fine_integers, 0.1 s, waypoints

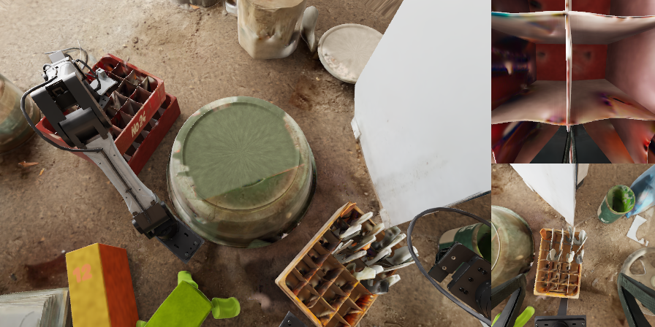R 272 -300 552, 50 -2 -87, -1 -100 2, 98. L 152 717 225, 6 16 -99, 21 -97 -14, 2. Camera 37 -4 1055, 30 23 -93, 61 -79 0
27192,-29968,55191,30194,-41,8011,9820,15176,71694,22501,-29733,-3087,-1190,190

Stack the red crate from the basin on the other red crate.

27197,-29964,55204,30193,-43,8021,9820,16625,69935,20578,-30545,-2891,-2583,0
